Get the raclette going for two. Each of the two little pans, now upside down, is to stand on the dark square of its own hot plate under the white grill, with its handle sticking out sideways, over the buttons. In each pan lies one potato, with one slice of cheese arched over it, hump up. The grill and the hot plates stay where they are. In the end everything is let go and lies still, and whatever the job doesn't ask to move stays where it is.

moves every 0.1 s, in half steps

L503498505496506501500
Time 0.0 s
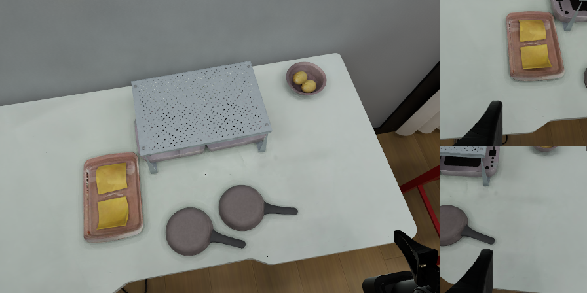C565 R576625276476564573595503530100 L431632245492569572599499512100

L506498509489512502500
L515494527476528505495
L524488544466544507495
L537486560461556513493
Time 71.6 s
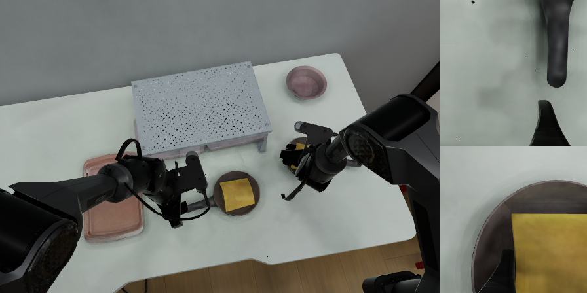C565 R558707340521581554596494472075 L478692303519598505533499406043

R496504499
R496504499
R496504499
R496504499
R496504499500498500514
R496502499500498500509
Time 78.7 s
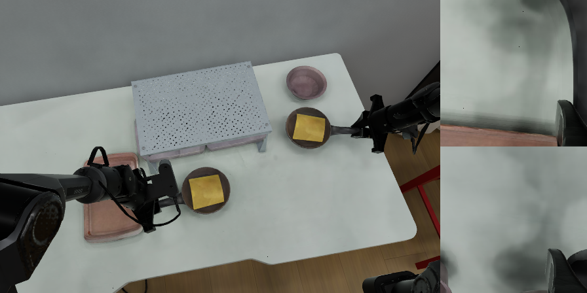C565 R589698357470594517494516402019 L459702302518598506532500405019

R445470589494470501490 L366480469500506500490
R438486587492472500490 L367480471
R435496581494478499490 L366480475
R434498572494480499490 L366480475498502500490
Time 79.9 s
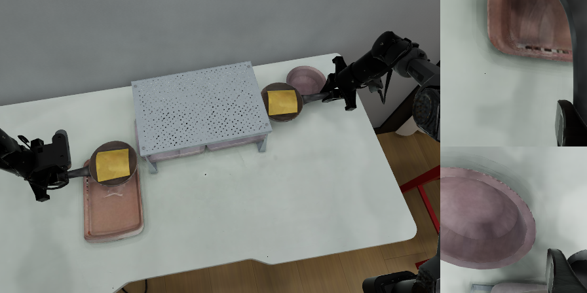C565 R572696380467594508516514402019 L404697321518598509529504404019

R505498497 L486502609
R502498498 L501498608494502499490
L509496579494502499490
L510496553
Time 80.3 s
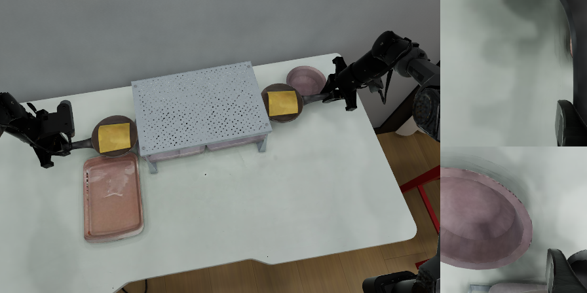C565 R572695380467594508516513402018 L403697339517598509528503404019

L506498522
L501500504
L501500496
L501498496
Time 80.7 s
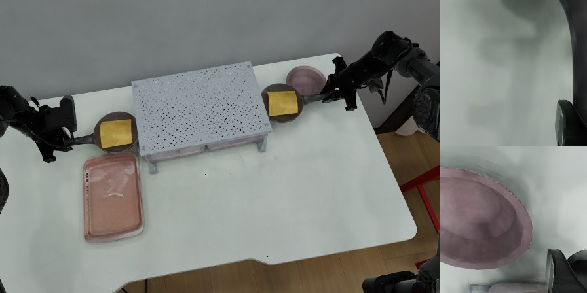C565 R572695379467594508516513402018 L403697341518598507528502404019

L501498496
hold
hold
hold
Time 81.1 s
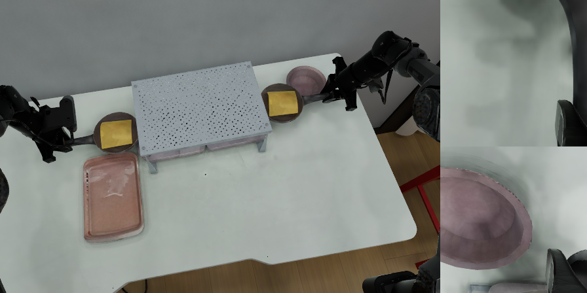C565 R572695379467594508516513402018 L403697340518598506528501404019

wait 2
R488500500 L511500504
R474500499 L525500507
R444502493 L554502515
R417504487502498500490 L579504522502502500490
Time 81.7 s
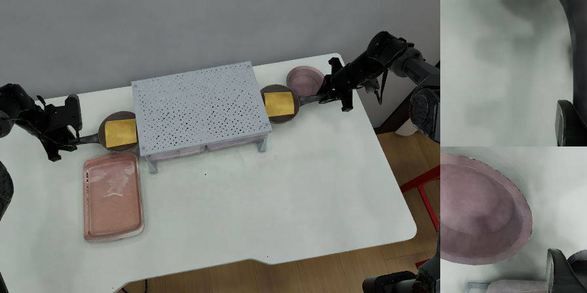C565 R568696378467594506516512402018 L408697342518598505528500404019

R399506484 L596506528
R393504485 L602508529504500501490
R393502487504502503490 L602510531
R395502487 L600510528504500501490
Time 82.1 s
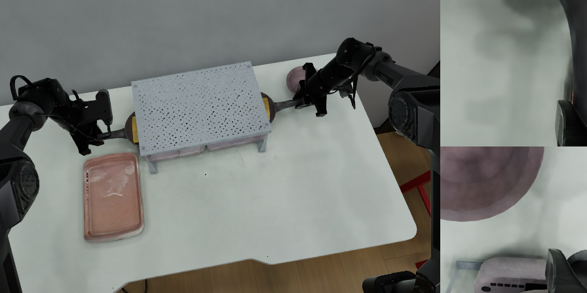C565 R552697375468595506519513403018 L425698346518598505527500404019

R399502486505502503490 L594510527
R405502487 L590506530
R433510490 L562512525
R460514496 L535518517
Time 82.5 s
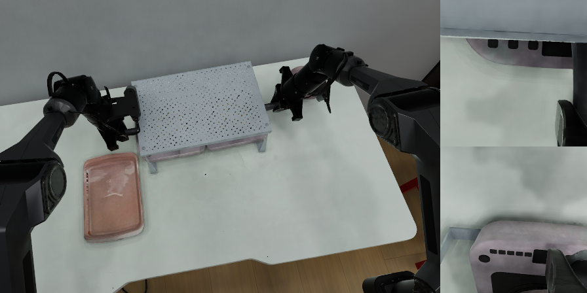C565 R538698373468594508519515403018 L438700349518598506526501403019

R482520500 L513520509
R495524503 L501518506
R497518504 L499510506
R497510505 L498504508
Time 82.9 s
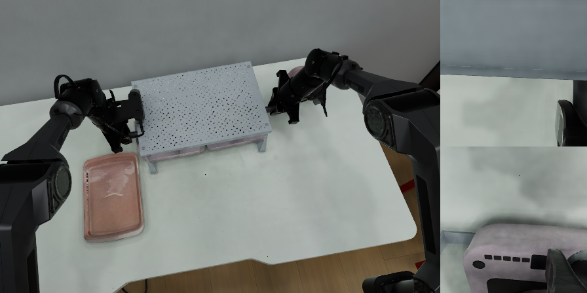C565 R537700372468594507519514403018 L439702349518598505526500404019

R497504505 L498500510506498499490
R496502507 L498500510506498499490
R495502503 L498500508
L499500504
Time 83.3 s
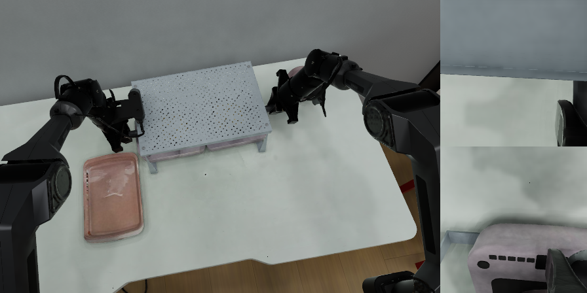C565 R537701373467594509517515403018 L439703350517598507527502404019

R500502500500500500527 L500500502502500500526
R500502500500500500527 L500498502502500500526
R500502498500500500521 L500498502502500500521
hold
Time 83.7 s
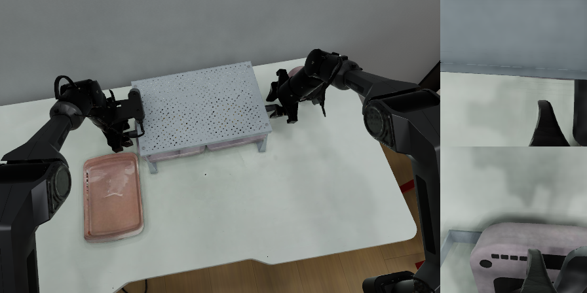C565 R536700374467594509517516403043 L439703350517598508527503404044

hold
R503502496
hold
R511492498 L491490496
R518480500 L481480494
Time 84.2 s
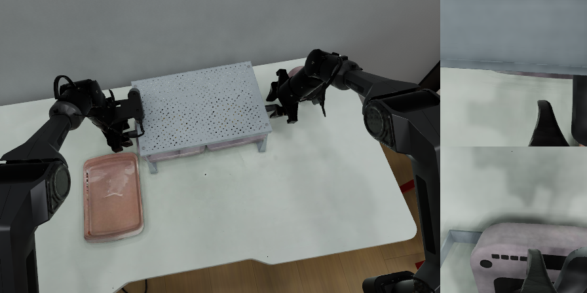C565 R537700374467594509517516403043 L439702350517598508527503404044

R546452493 L460452478
R571424490 L440430463
R586412470 L437422440
R589414453 L440422425
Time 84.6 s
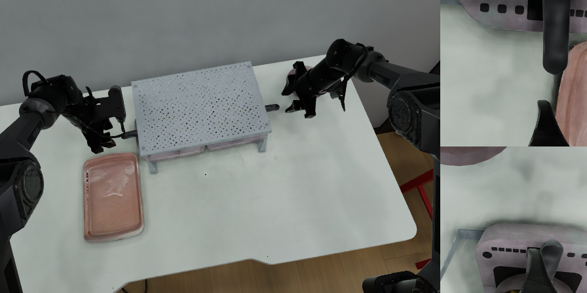C565 R547690372467594510516517403043 L430691343517598508527503404044

R567436452 L456444434
R544454462 L473462454
R523474478 L488482477
R509486487 L496494491
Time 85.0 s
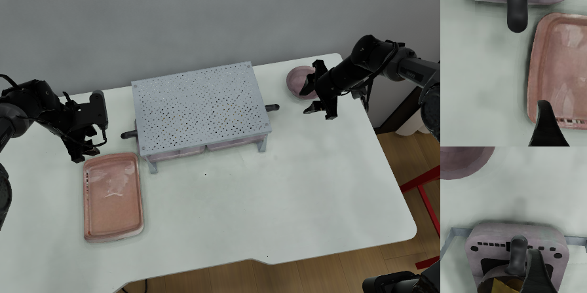C565 R555683367467594511517517403043 L426684336517598508527503404044

R502492492
R499494494
R499494494
R499494494
R499494494
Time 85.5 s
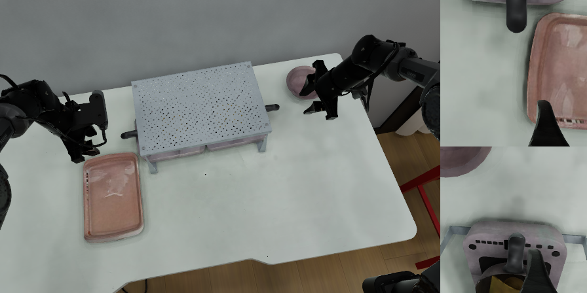C565 R555683366467594510517516403044 L426684335518598508527503404044

R501496496
hold
hold
hold
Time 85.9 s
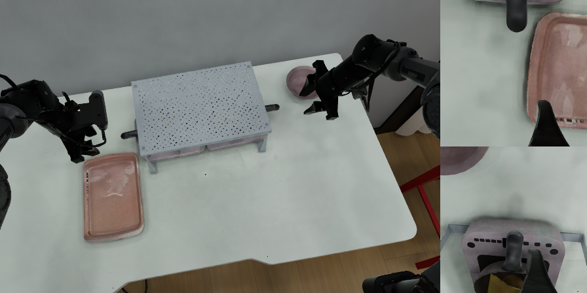C565 R555682366467594510517516403044 L425684335518598508527503404044

hold
hold
hold
hold
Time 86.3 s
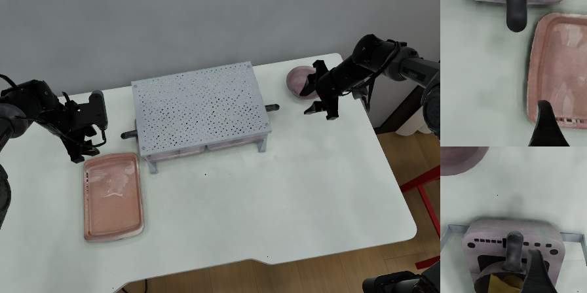C565 R555682366467594510517516403044 L425684335518598508527503404044

hold
hold
hold
hold
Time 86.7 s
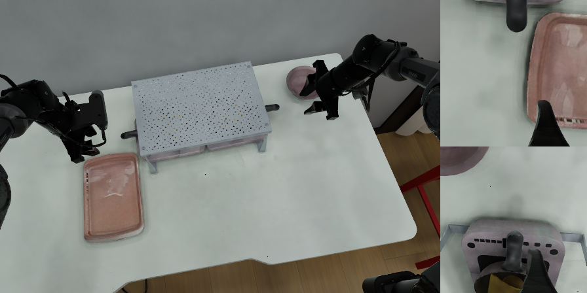C565 R555682366467594510517516403044 L425684335518598508527503404044

hold
hold
hold
hold
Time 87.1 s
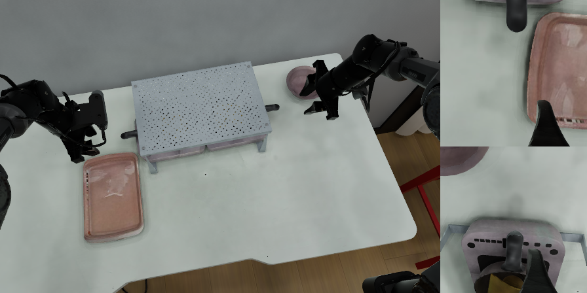C565 R555682366467594510517516403044 L425684335518598508527503404044

done
